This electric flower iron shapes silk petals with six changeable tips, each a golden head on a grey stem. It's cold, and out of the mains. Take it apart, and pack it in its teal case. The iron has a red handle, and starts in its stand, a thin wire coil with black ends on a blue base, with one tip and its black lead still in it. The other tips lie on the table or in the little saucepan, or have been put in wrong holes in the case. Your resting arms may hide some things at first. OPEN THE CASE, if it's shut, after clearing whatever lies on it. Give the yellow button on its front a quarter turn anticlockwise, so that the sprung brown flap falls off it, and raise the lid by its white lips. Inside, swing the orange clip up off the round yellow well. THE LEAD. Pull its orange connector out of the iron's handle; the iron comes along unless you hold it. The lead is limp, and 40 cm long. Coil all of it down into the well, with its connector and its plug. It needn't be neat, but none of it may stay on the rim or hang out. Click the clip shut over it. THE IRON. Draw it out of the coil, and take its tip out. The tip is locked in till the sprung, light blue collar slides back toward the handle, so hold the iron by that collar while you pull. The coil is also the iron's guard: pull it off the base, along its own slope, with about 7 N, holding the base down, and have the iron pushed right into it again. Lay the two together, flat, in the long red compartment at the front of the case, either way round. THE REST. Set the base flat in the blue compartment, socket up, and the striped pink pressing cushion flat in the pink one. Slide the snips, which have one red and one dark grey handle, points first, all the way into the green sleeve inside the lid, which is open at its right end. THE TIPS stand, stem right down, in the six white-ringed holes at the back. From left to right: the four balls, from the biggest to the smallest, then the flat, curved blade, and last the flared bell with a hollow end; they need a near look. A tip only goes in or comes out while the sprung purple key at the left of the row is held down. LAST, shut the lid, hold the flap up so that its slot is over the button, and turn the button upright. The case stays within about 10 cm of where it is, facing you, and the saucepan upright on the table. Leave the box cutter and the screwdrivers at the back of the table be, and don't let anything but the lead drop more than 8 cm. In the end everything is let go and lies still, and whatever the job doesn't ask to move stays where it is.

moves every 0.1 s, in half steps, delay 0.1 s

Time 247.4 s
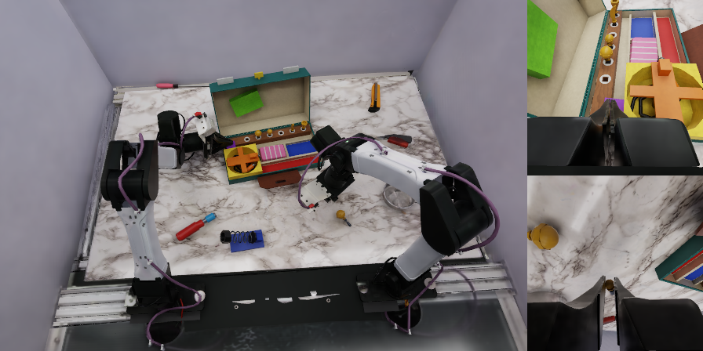C561 R550708359491599505435490575011 L472706398594515531530508405000

R473414524503538548490 L497528492482496501500
R472412528505538548490 L497528492482496501500
R470410532507540550490 L497528492482496501500
R466408538507540550490 L497528492482496501500
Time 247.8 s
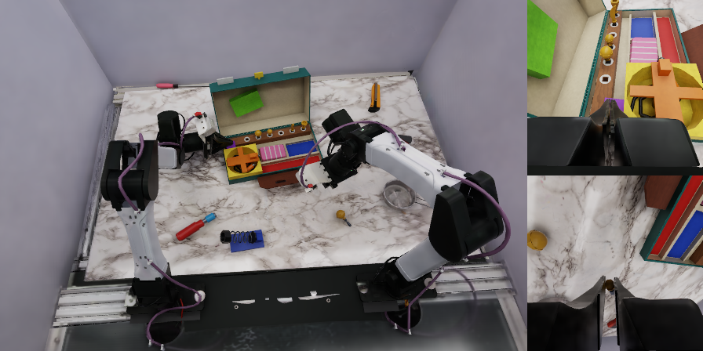C561 R548698363474596510453478586011 L472706398594515531530508405000

R463410545509540552490 L497528492482496501500
R460410557511540553490 L497528492482496501500
R454414567514538555490 L497528492482496501500
R449416573516538555490 L497528492482496501500
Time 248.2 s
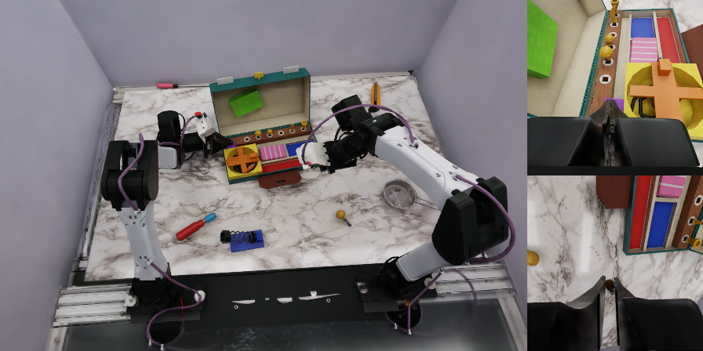C561 R544690368459589517476471592011 L472706398594515531530508405000

R445422582518538557490 L497528492482496501500
R443430586520538557490 L497528492482496501500
R444440590518540557490 L497528492482496501500
R446450592518540555490 L497528492482496501500
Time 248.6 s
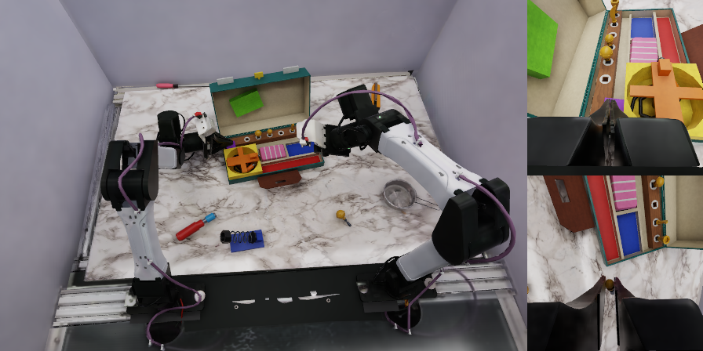C561 R538683377445578531501464593011 L472706398594515531530508405000

R450462589513540553490 L497528492482496501500
R454470587513540553490 L497528492482496501500
R455468585513538553490 L497528492482496501500
R456462587515538553490 L497528492482496501500
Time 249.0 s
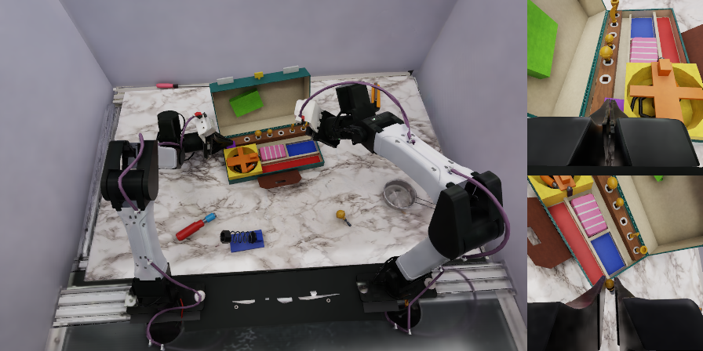C561 R532681387438565544526464590011 L472706398594515531530508405000

R456458589518540555490 L497528492482496501500
R458458589520540555490 L497528492482496501500
R459464585519542553490 L497528492482496501500
R457466583521542553490 L497528492482496501500
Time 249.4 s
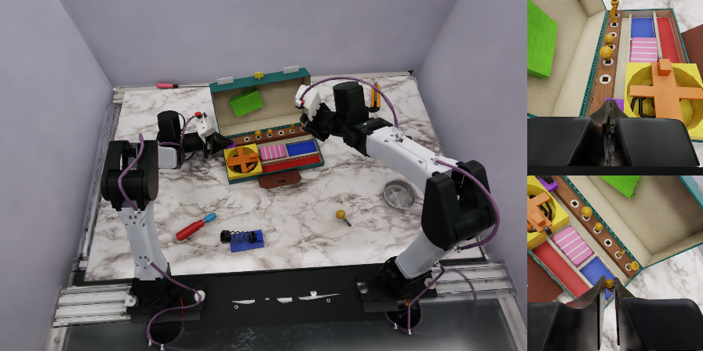C561 R526682397435551557549471582011 L472706398594515531530508405000

R457470579522542555490 L497528492482496501500
R461474577524542555490 L497528492482496501500
R469480574524542555490 L497528492482496501500
R472482570524542555490 L497528492482496501500
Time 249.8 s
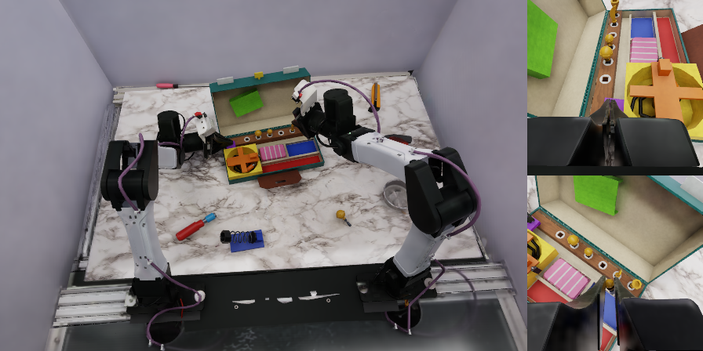C561 R520686405438537569568482571011 L472706398594515531530508405000

R476480564524542557490 L497528492482496501500
R480478561526544556490 L497528492482496501500
R483484543521532543490 L497528492482496501500
R488488529516522529490 L497528492482496501500
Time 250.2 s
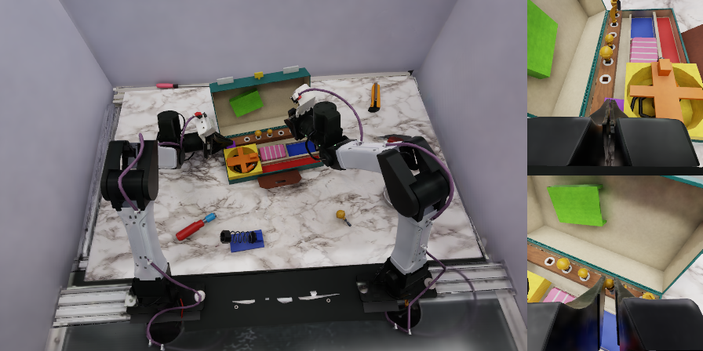C561 R516694412445525580582495557011 L472706398594515531530508405000

R493488514513512517490 L497528492482496501500
R497478512513508513490 L497528492482496501500
R497482508515506509490 L497528492482496501500
R494488506514506507490 L497528492482496501500
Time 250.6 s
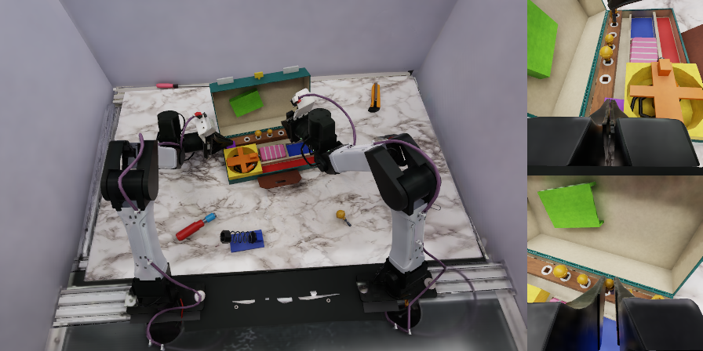C561 R515698413448522582585500553011 L472706398594515531530508405000

R494488504514506507490 L497528492482496501500
R494488504512504507490 L497528492482496501500
R496482506514504507490 L497528492482496501500
R497480508514506507490 L497528492482496501500
